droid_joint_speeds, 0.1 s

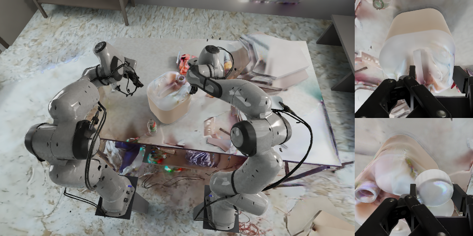R joints -22 18 44 -106 -2 124 -69, 595 -65 371, 2 20 -98, -100 1 -2, 55. L joints -34 -9 34 -126 -19 130 65, 562 249 433, 22 -33 -92, 82 57 -1, 60. Camera -140 -33 1358, 47 3 -88, 11 -99 2

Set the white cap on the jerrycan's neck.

[0.36, 0.39, -0.15, 0.58, -0.22, -0.20, 0.18, 0.84, 0.00, 0.34, 0.02, 0.32, -0.23, -0.22, 0.37, 0.33]
